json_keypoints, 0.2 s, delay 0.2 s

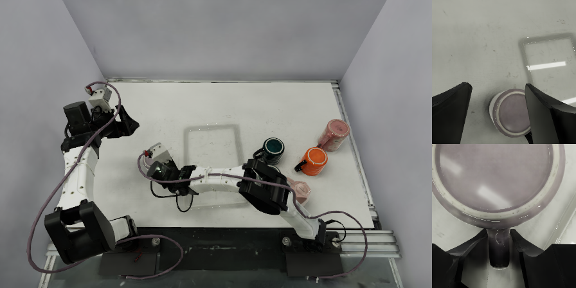R 240 204 45, 64 42 -65, 57 -82 3, 15. L 349 320 222, 81 -32 -48, -16 -93 34, 61. Camera -175 8 962, 51 1 -86, 0 -100 -1
{"right": {"points": [163.0, 153.8, 122.5, 229.5, 218.5, 44.4, 249.8, 189.5, 45.7]}, "left": {"points": [251.3, 358.2, 279.8, 342.5, 282.4, 235.5, 355.5, 357.0, 207.9]}}

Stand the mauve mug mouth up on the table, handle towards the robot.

{"right": {"points": [197.4, 129.0, 199.8, 259.4, 207.8, 133.1, 270.4, 192.0, 127.6]}, "left": {"points": [262.2, 348.2, 266.1, 358.7, 269.4, 243.1, 375.4, 341.4, 209.7]}}
